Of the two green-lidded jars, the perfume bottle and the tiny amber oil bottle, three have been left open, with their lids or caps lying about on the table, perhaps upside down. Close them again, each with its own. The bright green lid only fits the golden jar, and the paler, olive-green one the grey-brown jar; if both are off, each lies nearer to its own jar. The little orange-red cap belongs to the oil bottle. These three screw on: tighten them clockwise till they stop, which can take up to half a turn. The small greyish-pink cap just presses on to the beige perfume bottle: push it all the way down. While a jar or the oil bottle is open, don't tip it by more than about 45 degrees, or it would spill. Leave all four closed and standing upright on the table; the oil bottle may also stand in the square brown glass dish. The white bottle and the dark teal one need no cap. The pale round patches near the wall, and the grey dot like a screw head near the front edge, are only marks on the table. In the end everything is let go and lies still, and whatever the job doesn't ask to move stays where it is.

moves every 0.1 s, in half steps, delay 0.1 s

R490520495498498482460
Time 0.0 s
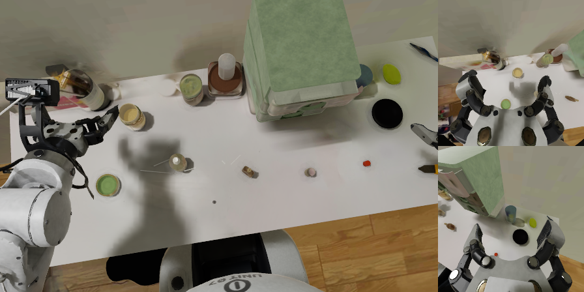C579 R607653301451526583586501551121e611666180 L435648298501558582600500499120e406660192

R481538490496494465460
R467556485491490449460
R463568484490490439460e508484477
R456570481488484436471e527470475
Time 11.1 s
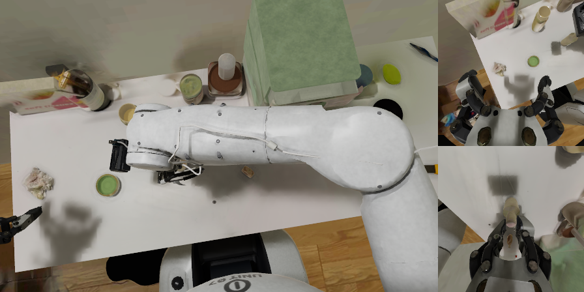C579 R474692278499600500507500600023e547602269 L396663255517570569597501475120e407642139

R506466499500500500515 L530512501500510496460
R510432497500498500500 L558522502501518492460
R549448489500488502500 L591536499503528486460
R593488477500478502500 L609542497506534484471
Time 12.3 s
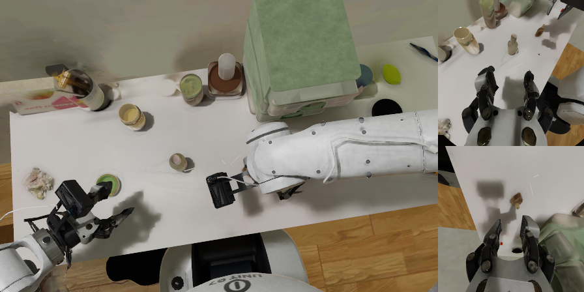C579 R526690270500600501465499594041e597592266 L449683255568546557568490427060e418654141

R633516494498472502500 L609538499520524480500
R633514500500472500500 L613542496520526478500e481512532
R626514507500474500500e617550396 L617542496523524476500e498526538
R618512508500476502500e602560388 L615544496524522478500
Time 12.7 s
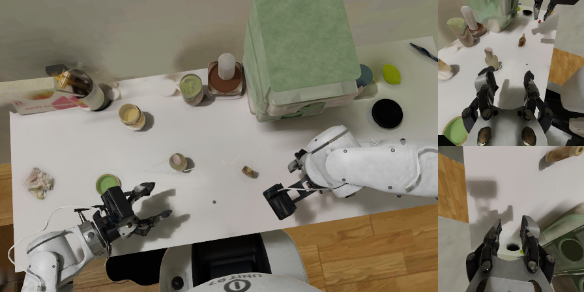C579 R554693269501600500444500583041e622597251 L471691255582527550553495415060e419657146

R617514514500476504500 L593532498518516482500
R623516517498474502500 L568522503514510485500e486514543
R643512533500468498500e508396441 L536510504509506493500e462496532
R667510539500464496500e506414438 L515508495
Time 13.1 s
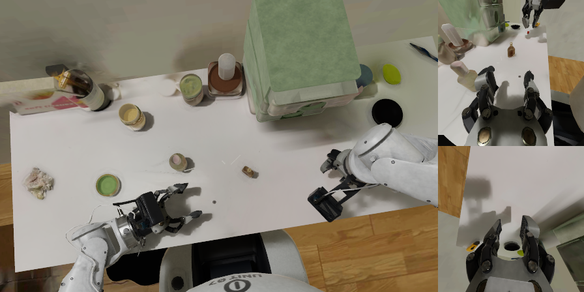C579 R573697272498600500429499571041e633596235 L487697255589510545545501411060e420662153

R654508532500470496500e495422455
R634506524499474494500e480424480 Le468486515
R585500511499486494500e483452492 Le469486513
R532496505 L502502496
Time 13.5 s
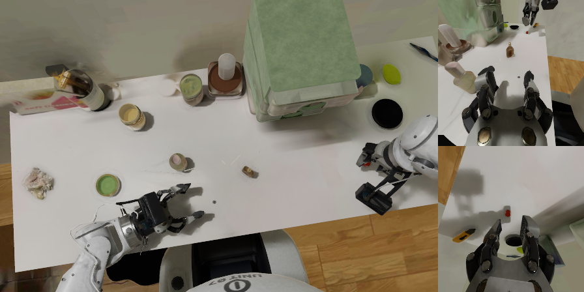C579 R596699277499600500418499557041e632583230 L488697255589510544544501410060e415660156

hold
R498498502
R498498502
R498498502
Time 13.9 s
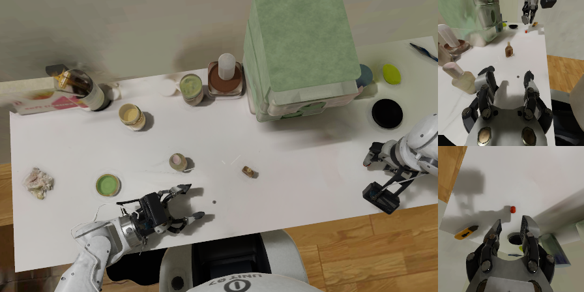C579 R598699277500600500418500557041e631581230 L488697255590510543543501410060e414660156

hold
hold
R498524502
R498548502
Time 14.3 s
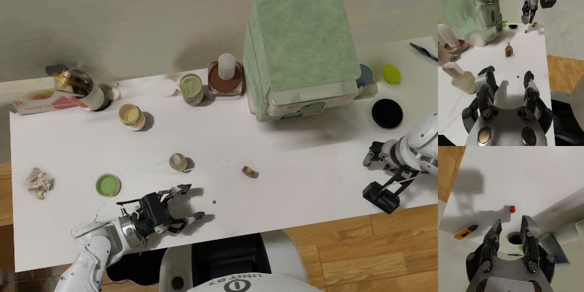C579 R598699278500600500417500556041e631582230 L488697255590510543543501410060e413660156

R500552500e484512541
R500542498e478500540
R504530498
R500526498
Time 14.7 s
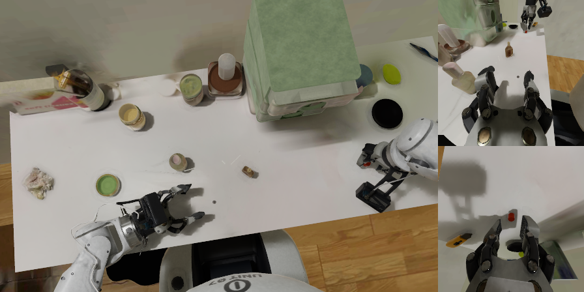C579 R598708278500600501417499556041e629584236 L488697255590510543543501410060e413660156

R500514500
R500506500e493498509
Re493496507
hold
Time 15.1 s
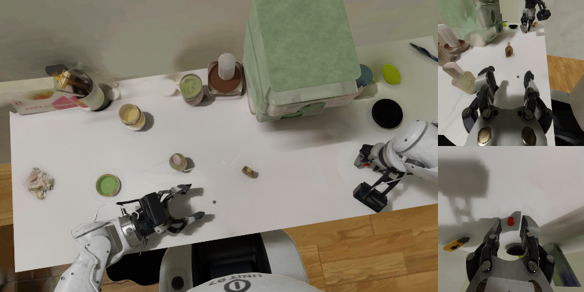C579 R597710278499600500417499556041e629586238 L488697255590510543543501410060e413660156

hold
hold
R502502498498502500460
R500500498500502500460
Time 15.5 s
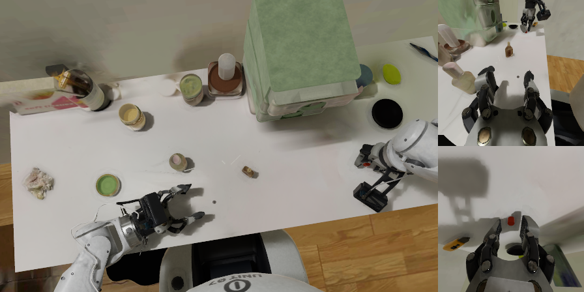C579 R598710278500600500417500556034e628585238 L488697255590510543543501410060e413660156

R498500500500500500474
R498500500500500500487
R498500500500500500488
R498498500500500500487
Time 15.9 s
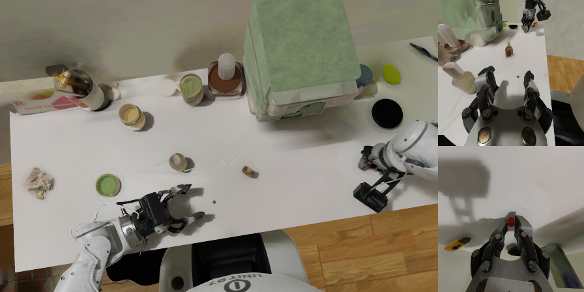C579 R598711278500600500418500557014e628585238 L488697255590510543543501410060e413660156

R500498500
R500500500
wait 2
R500464500
R498428500
R446436498502470500490
R398464491502440500490e441450542
R377474481500430502490e426454557
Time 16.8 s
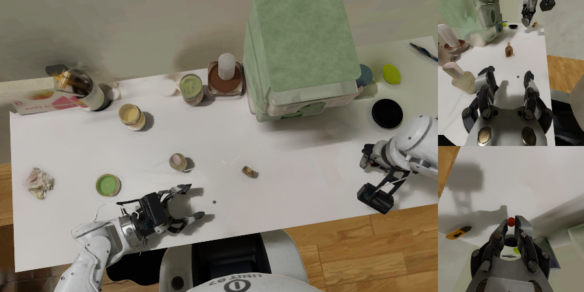C579 R591700277500600500411500545014e625577237 L488697255590510543543501410060e413660156

R386472478498432498490
R385458484500432500490
R379448487500432500490
R380442490500434500490
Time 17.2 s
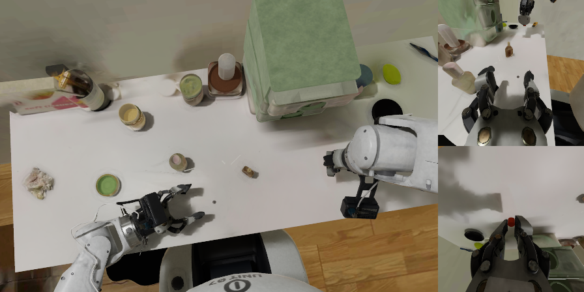C579 R567693274500600500400500498014e610568246 L488697255590510543543501410060e413660156

R378440491500432500490
R378448495502430500490
R373458501504430500490
R373498499502432500490
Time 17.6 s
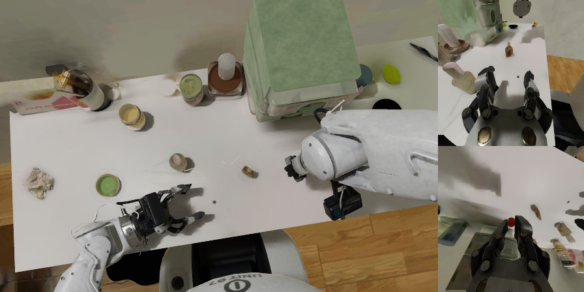C579 R539681272500600499417499445014e590562251 L488697255590510543543501410060e413660156

R373532499502432500490e398534554
R410546495500450500490e421542548
R438544494498470500490
R474526499498486500490
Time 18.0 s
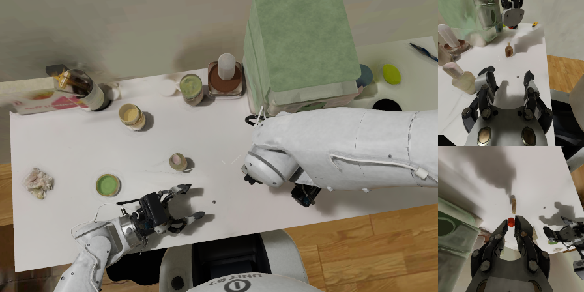C579 R521687271500600500440500420014e575565258 L488697255590510543543501410060e413660156

R490508501
R498500504
hold
hold
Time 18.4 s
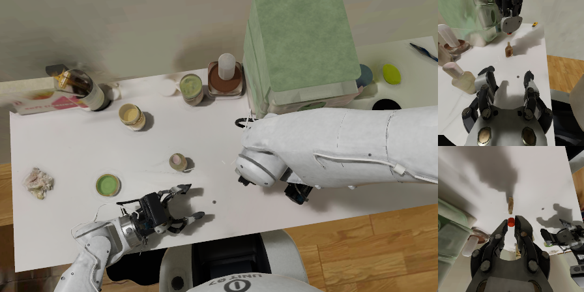C579 R519689271500600500444499417014e572567259 L488697255590510543543501410060e413660156

hold
R500514504
R497530506
R500532504
R500524500
R500516500
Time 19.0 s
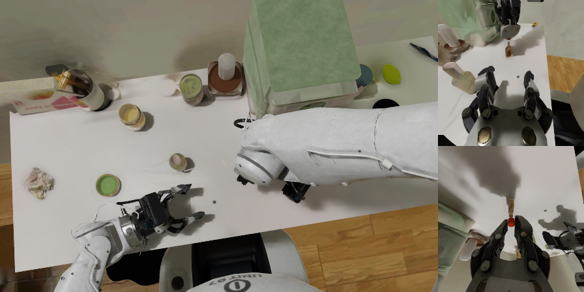C579 R518694272499600499444499417014e570570261 L488697255590510543543501410060e413660156

R500512500
R502506502
hold
hold
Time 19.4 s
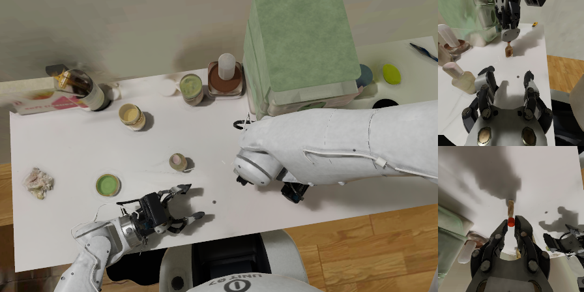C579 R518695272499600499444499417014e569571262 L488697255590510543543501410060e413660156

hold
R502506502
R502512504
R500512502
R500510500
R500508500
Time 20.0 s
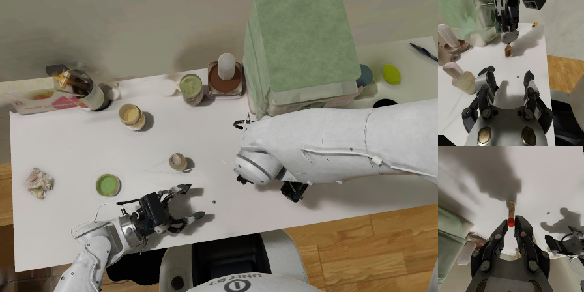C579 R519697272499600499444499417014e569572263 L488697255590510543543501410060e413660156

R502506500
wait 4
R500502500
hold
R500502498500532498490
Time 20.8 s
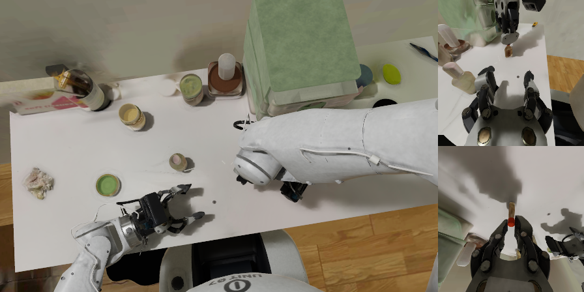C579 R519698272499600500444499417014e569573263 L488697255590510543543501410060e413660156

R500500498500564498490
R498498496498574502490
R498496496498574502490
R497500494498572502490
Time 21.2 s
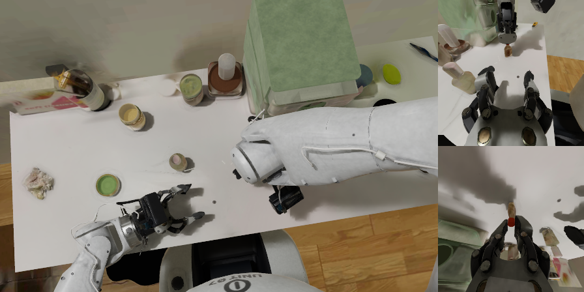C579 R519698273501600501413501450014e573577265 L488697255590510543543501410060e413660156

R493504493500572504490
R493506493498572504490
R495508491498574502490e502514504
R495504493498574502490e482488498
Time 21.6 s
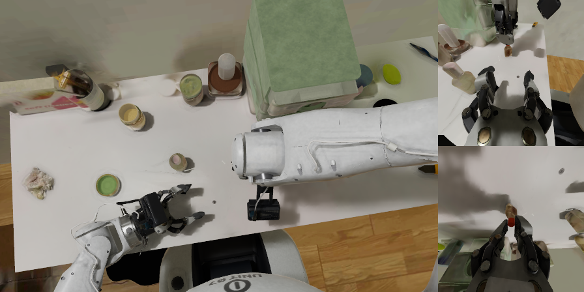C579 R518698273500600500400500503014e580584268 L488697255590510543543501410060e413660156

R504502498500574498490
R508500501500574498490
R506500501500574498490
R506496501498572498490
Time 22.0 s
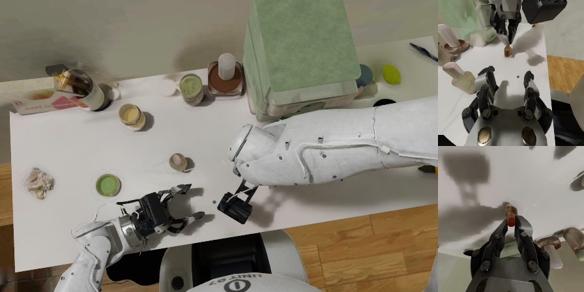C579 R518698273499600500417499556014e577582268 L488697255590510543543501410060e413660156

R504494500498572498490e510506501
R502496502500574500490e517516506
R494500497500574502490
R496504498500572502490
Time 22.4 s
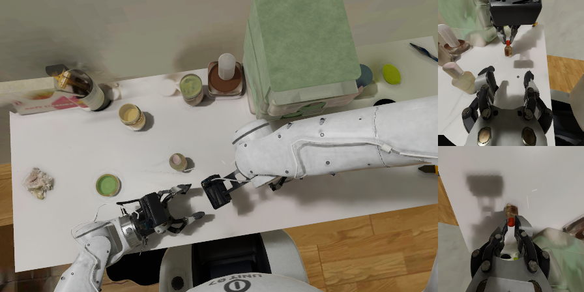C579 R519698273500600500459500591014e578583268 L488697255590510543543501410060e413660156

R496506500500572502490
R500504498498574500490e525536509
R501500494498574500490e531540509
R499500492498574502490
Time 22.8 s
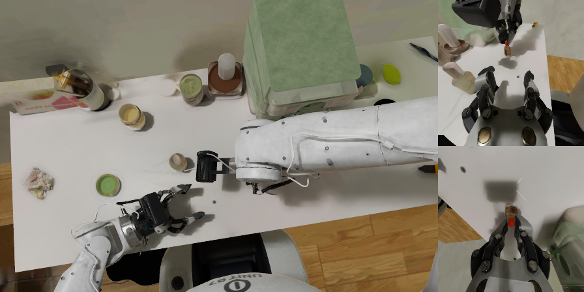C579 R519698274500600502512498599014e580587269 L488697255590510543543501410060e413660156

R497498492498574502490
R497498494498540502490
R496498496498508502490
hold
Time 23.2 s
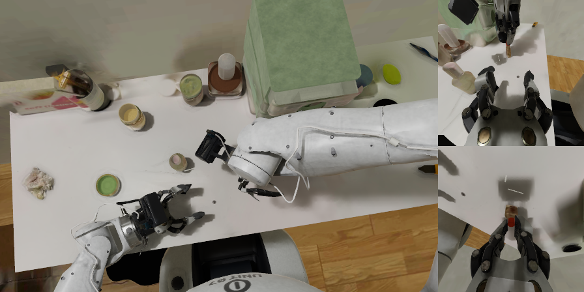C579 R519698273500600501549499587014e584592270 L488697255590510543543501410060e413660156

R498500498
R500500500
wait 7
R493480493500508500490 L512502505
R485460488500514500490 L523504510
R460462474502536500490 L529504513e492504523
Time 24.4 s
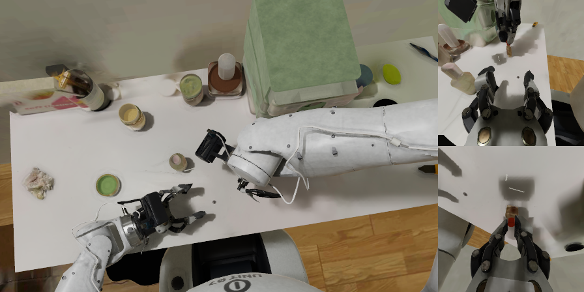C579 R518696272500600500553500585014e584592270 L489698255590510543543501410060e413660157

R442474462502558500490 L527504513e485502527
R444486456498548502490 L516504506
R457490465498534502490 L506502503
R478494484500518502490
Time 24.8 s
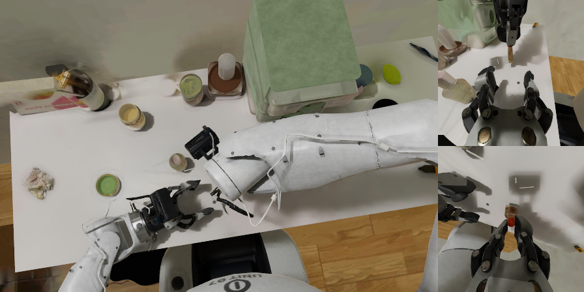C579 R510691266501600501578499562014e580595271 L493698257590510543543501410060e413661160

R489498493 Le489496505
Le489496505
hold
hold
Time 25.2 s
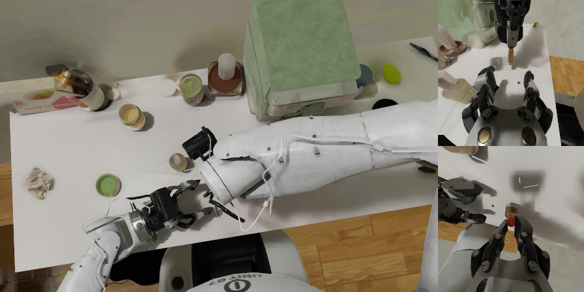C579 R508691264500600500581500559014e579597272 L493698258590510543543501410060e412661161

L527504513
L554510526
L563508529
L559506528
